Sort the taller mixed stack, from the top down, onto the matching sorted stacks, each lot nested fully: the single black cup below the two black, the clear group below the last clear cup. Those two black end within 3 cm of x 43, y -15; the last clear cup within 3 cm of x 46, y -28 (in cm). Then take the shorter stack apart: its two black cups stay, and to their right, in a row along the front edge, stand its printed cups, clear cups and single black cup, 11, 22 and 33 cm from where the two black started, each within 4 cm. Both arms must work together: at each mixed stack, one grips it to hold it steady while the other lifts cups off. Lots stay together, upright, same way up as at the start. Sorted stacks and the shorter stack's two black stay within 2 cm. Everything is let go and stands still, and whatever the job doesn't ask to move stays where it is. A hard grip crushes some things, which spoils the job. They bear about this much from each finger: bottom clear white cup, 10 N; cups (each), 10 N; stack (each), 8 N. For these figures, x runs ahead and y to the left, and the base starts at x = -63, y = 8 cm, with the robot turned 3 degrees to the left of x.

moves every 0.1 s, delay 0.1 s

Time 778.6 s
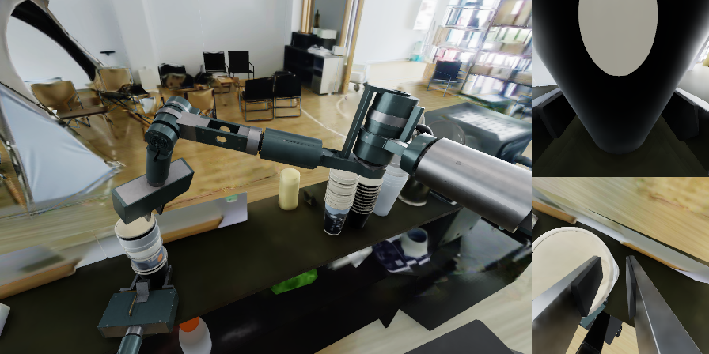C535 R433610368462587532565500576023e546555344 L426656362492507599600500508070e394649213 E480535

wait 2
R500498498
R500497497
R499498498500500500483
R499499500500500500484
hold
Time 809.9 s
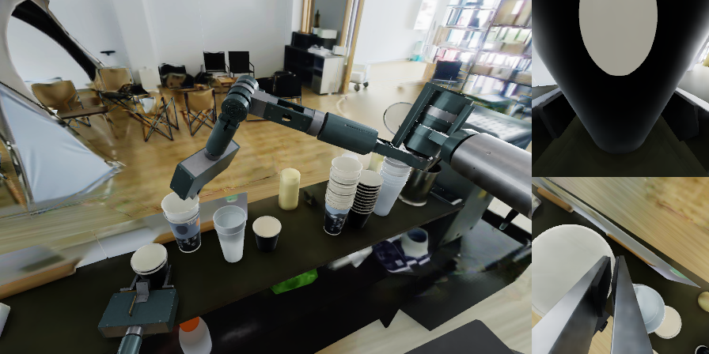C535 R456607378455586526550500586005e572559356 L426656362492507599600500508070e394649213 E480535

R503542496e503520500
R501508499
hold
hold
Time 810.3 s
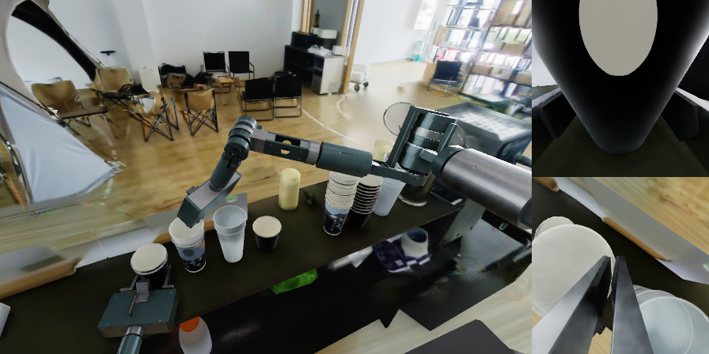C535 R456623378456586525550500586005e573567356 L426656362492507599600500508070e394649213 E480535

hold
R500506500 L500500500500500500511
R500512500 L500500500500500500511
R500512499
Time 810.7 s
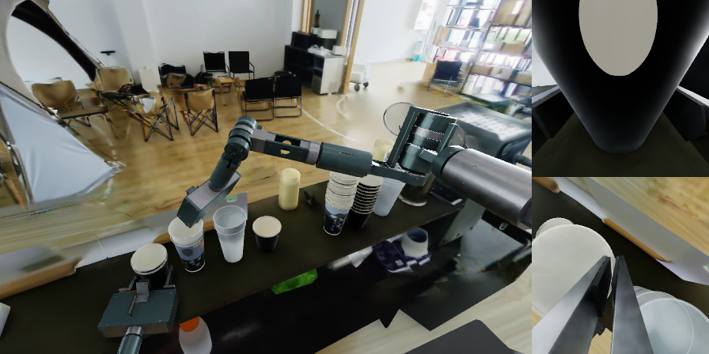C535 R456623378456586526550500586005e573568356 L426656362492507599600500508078e394649213 E480535

R501511499
R500509500
R500505500500500500512
R500501500500500500512
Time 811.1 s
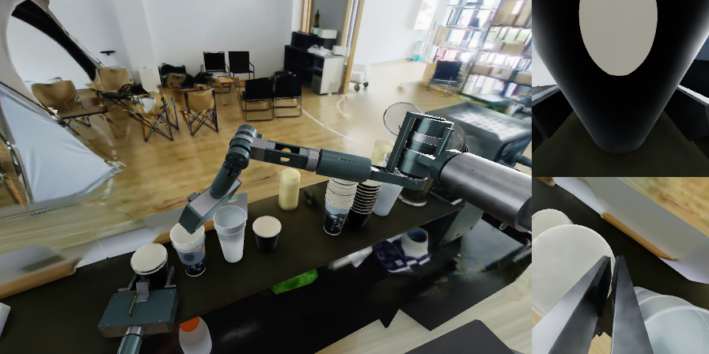C535 R456628377456586525550500586009e574570356 L426656362492507599600500508080e394649213 E480535

hold
hold
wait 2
R500494500
R500488500
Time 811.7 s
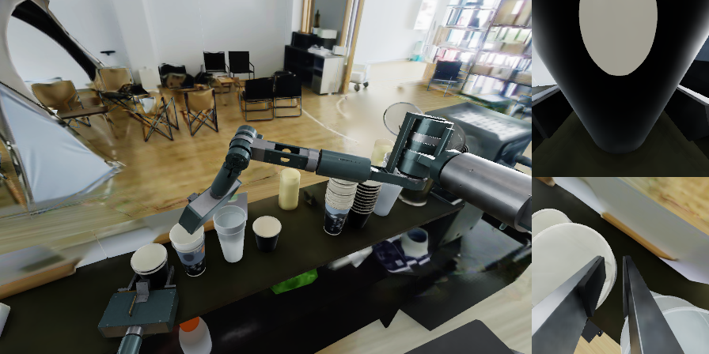C535 R456628377456586525550500586017e574570356 L426656362492507599600500508080e394649213 E480535

R500486500
R500485501
R500486501
R500486500
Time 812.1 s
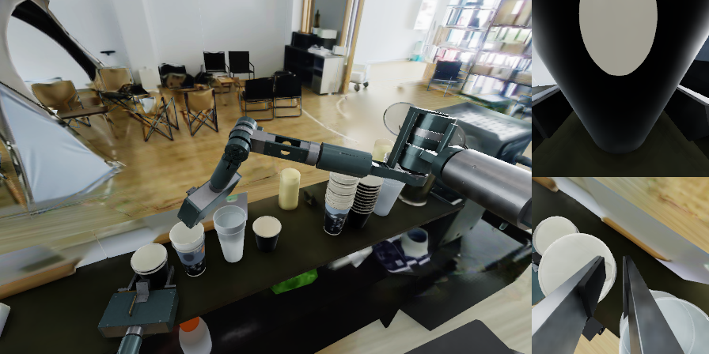C535 R456623378456586526551500586017e573567356 L426656362492507599600500508080e394649213 E480535

R500485500
R500487500
R499491500
R500492500500500500540
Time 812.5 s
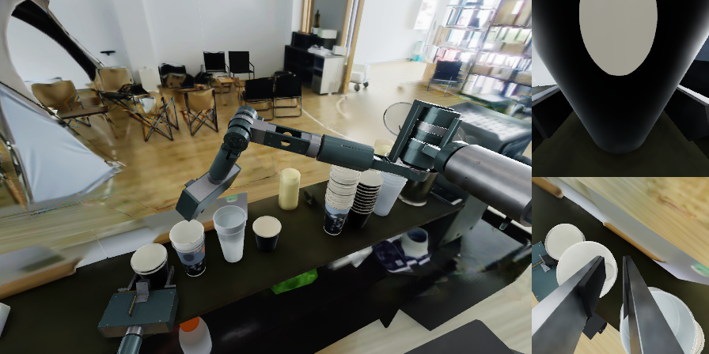C535 R456617378456586526551500586017e573564356 L426656362492507599600500508080e394649213 E480535

R500491500500500500540
R499491501500500500540
R500492500500500500524
R500492500500500500507
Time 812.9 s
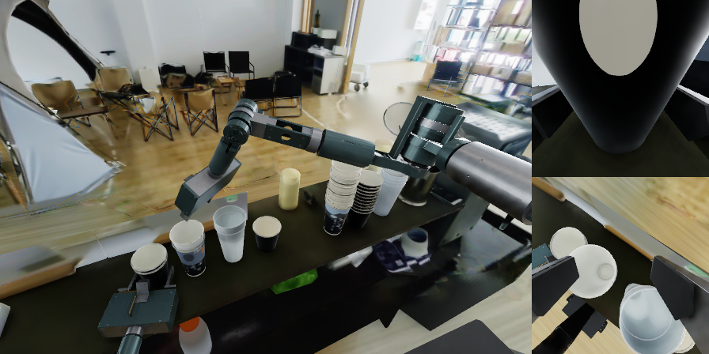C535 R457614378456586526551500586076e573563356 L426656362492507599600500508080e394649213 E480535

R500493500
R500493500
R500494500
R500495500
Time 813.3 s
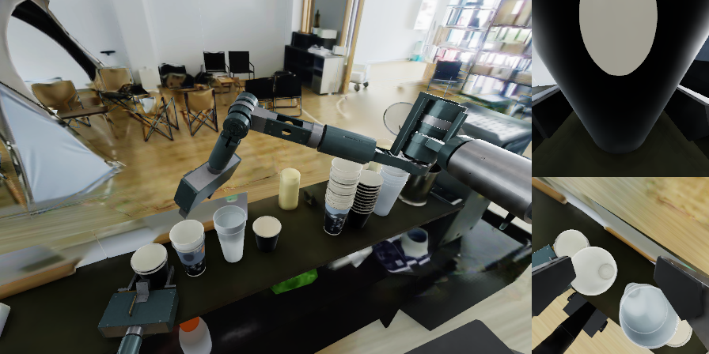C535 R457611378456586526551500586080e573561356 L426656362492507599600500508080e394649213 E480535

R499495500
R499495500
R500495500
R500496500
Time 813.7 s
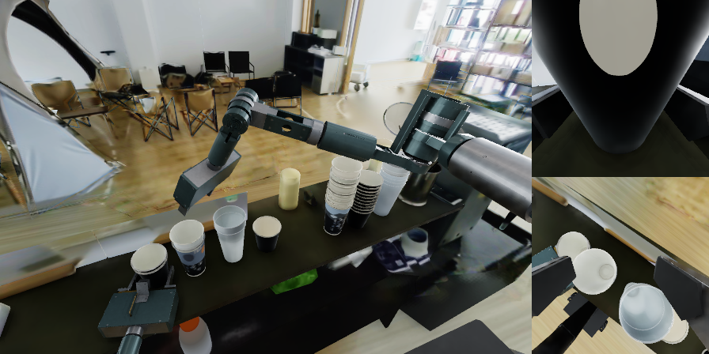C535 R457609378456586526551500586080e573560356 L426656362492507599600500508080e394649213 E480535

R500495500
R500495500
R500495500
R500495500
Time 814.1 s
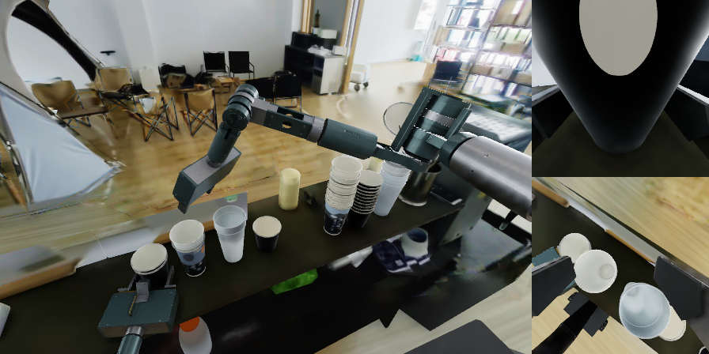C535 R457607378456586526551500586080e573559356 L426656362492507599600500508080e394649213 E480535

R500495500
R500498500
hold
hold
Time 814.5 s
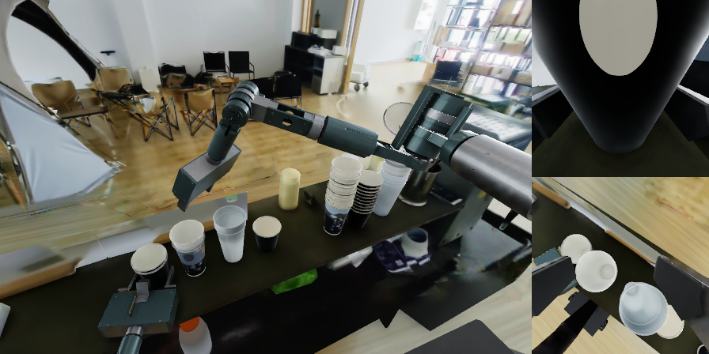C535 R457605378456586526551500586080e573559356 L426656362492507599600500508080e393649211 E480535

hold
L502499486e498500487
L505496455e494499460
L507493433e491495441
L506494443e493493450
L503500475e498496477
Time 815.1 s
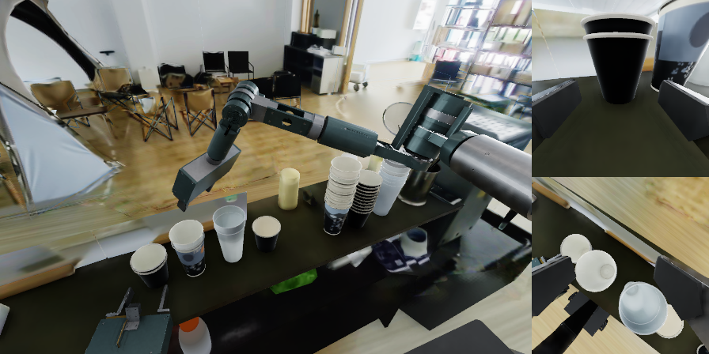C535 R457605378456586526551500586080e572559356 L428655343492507599600500508080e391648198 E480535

L500501495
hold
hold
hold
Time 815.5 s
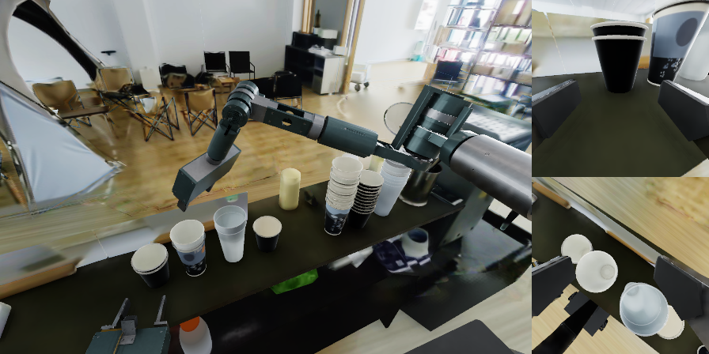C535 R457605378456586526551500586080e572559356 L429655339492508599600500508080e390647193 E480535

hold
hold
hold
hold
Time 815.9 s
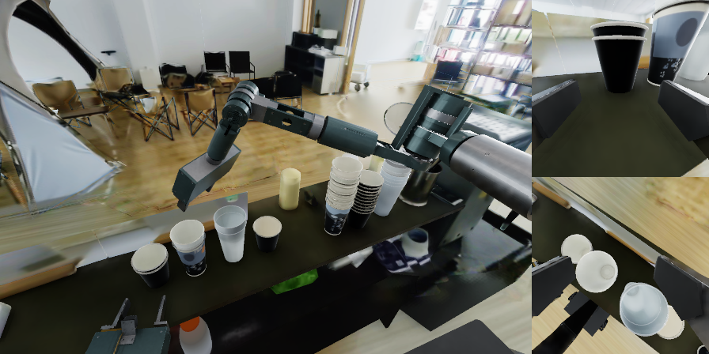C535 R457605378456586526551500586080e572559356 L429655339492508599600500508080e390647193 E480535

hold
hold
hold
hold
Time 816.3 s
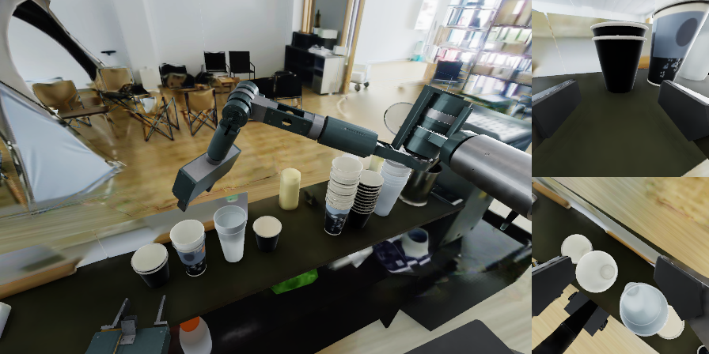C535 R457605378456586526551500586080e572559356 L429655339492508599600500508080e390647193 E480535

hold
hold
hold
hold
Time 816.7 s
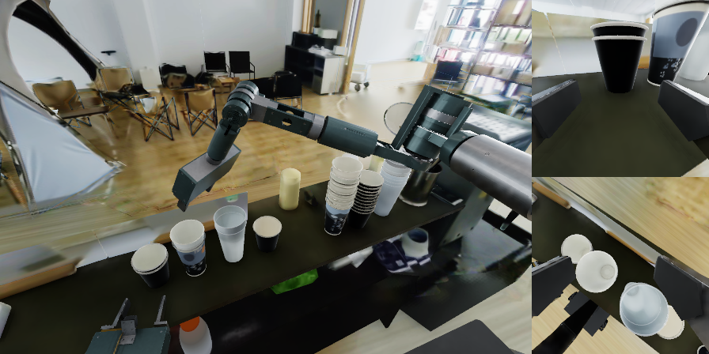C535 R457605378456586526551500586080e572559356 L429655339492508599600500508080e390647193 E480535

done
